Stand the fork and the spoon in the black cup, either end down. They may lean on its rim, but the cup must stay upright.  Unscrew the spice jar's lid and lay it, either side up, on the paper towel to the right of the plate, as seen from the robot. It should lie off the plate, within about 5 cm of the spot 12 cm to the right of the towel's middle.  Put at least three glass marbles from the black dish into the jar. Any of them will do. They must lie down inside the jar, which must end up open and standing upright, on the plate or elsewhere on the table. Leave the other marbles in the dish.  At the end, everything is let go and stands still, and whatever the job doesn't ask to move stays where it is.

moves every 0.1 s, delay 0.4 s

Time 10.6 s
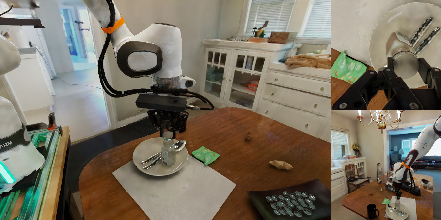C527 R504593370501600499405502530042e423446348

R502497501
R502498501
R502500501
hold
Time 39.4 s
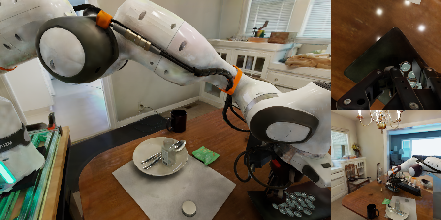C527 R577621330494600507552498585027e467515339

R507506499
R507505499
R505504499
R504504500
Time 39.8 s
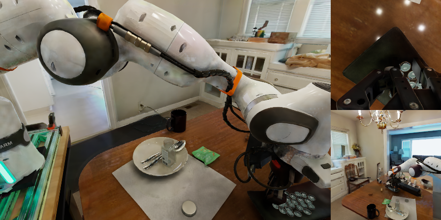C527 R578621330494600507552497585027e467516339

R502503500
R500503500
R498502501
R498502501
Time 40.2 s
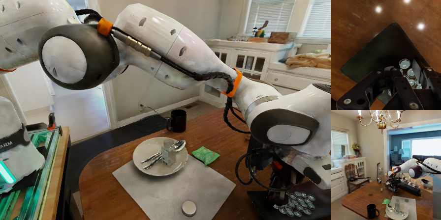C527 R579622329496600506552497586027e467518339

R497502501
R497502501
R497502501500499501473
R497502501500499501473
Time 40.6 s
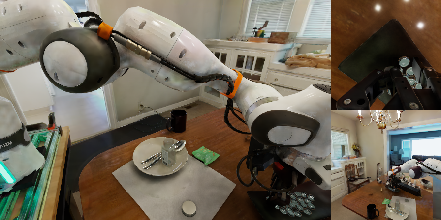C527 R580622329496600506551496586027e467519339

R497502501500500501475
R497502501500500501483
R497502501500500501483
R497502502500500501483
R497499502
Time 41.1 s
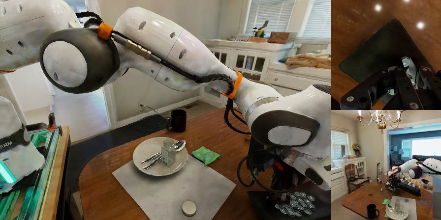C527 R580622329496600506551496586017e467519339

R496495502
R495486502
R495478502
R491461503
R488443504
R476441511500498501490
R464445517
R455456521499497501490
R447466524499497500490
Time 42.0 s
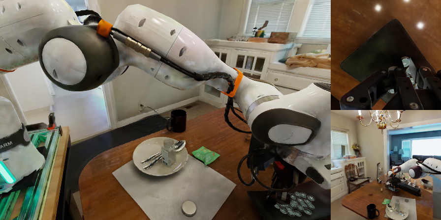C527 R580620329496600506551496586017e467516339

R442471524498496500490
R438472523498496500490
R448475516498497500490
R448473515498497499490
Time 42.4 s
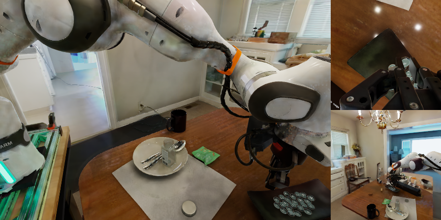C527 R576608333496600506549496587017e465500341

R448472515498497498490
R445472517497497498490
R454474513498497498490
R453473514497497498490
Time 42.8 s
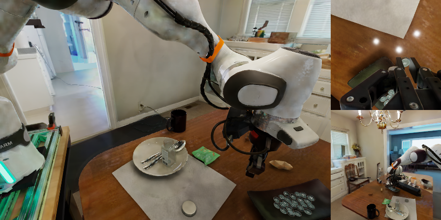C527 R564605341496600506546497589017e460484345

R452472514497497498490
R448472516497497498490
R457474512498498498490
R456474513498498497490
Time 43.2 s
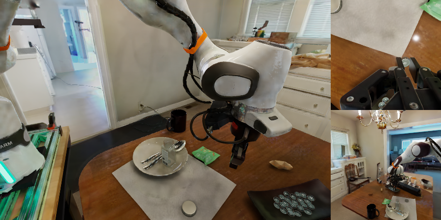C527 R554602346496600506543497590017e454474348

R455473514497498497490
R450473516497498497490
R458475513497499497490
R457475515498499496490
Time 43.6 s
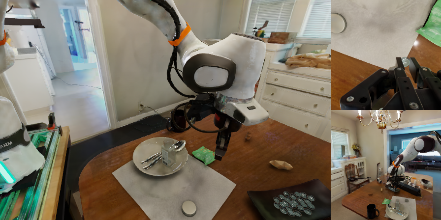C527 R543599352495600505539498592017e447465350

R456474515498499496490
R452474517498499496490
R460476513498500497490
R458477514498500496490
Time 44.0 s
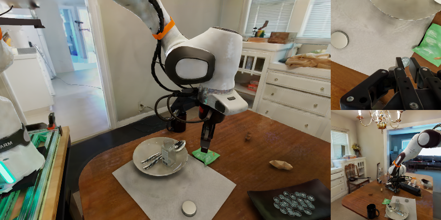C527 R533595357495600503535498594017e440458352

R458479514498499496490
R458481514498499496490
R460486514498500496490
R466490511498501496490
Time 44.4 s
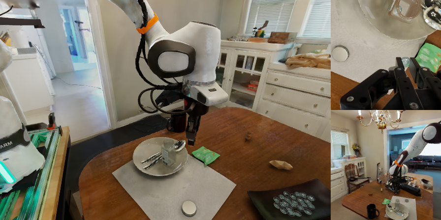C527 R523592362496600502532499595017e433453353

R471493508499501496490
R479493504499501497490
R484495502499502497490
R489496500499502497490
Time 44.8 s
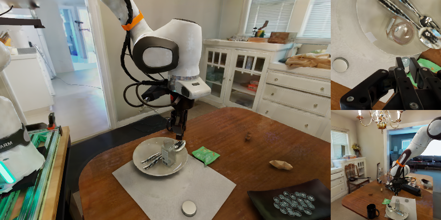C527 R513591367497600501529500596017e427449354

R491498500499502496490
R492499501499502496490
R493500501499502497490
R494501502499502497490
